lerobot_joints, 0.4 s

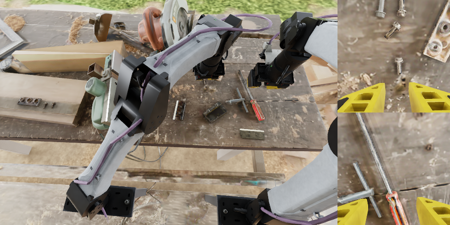R joints -7 112 85 -55 0 -5, 397 -277 75, 15 -2 -99, -3 -100 1, 50. L joints -38 147 138 -69 -6 -41, 439 -88 53, 23 -4 -97, 6 -100 6, 24. Camera 52 3 556, 42 7 -91, 8 -100 -4
{"right_j1.pos": -6.8, "right_j2.pos": 111.6, "right_j3.pos": 85.4, "right_j4.pos": -55.0, "right_j5.pos": -0.1, "right_j6.pos": -5.1, "right_grip.pos": 53, "left_j1.pos": -37.9, "left_j2.pos": 147.4, "left_j3.pos": 138.3, "left_j4.pos": -69.0, "left_j5.pos": -6.3, "left_j6.pos": -41.1, "left_grip.pos": 25}

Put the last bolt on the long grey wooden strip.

{"right_j1.pos": -7.4, "right_j2.pos": 109.5, "right_j3.pos": 84.1, "right_j4.pos": -54.1, "right_j5.pos": -1.0, "right_j6.pos": -6.3, "right_grip.pos": 53, "left_j1.pos": -38.9, "left_j2.pos": 150.0, "left_j3.pos": 135.6, "left_j4.pos": -62.9, "left_j5.pos": -8.7, "left_j6.pos": -43.5, "left_grip.pos": 27}
